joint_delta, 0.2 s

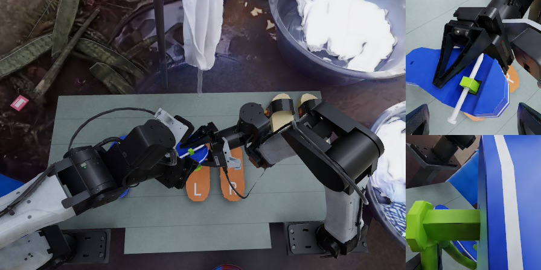R joints 36 126 42 73 -73 -52, 217 20 231, -32 95 -5, 68 27 68, 49. L joints -57 77 57 -33 1 -24, 194 35 310, 31 -51 -80, -59 -77 26, 74. Camera 55 3 883, 31 -3 -95, -3 -100 2

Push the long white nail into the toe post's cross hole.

R496486504497505530459 L411489455533277385514
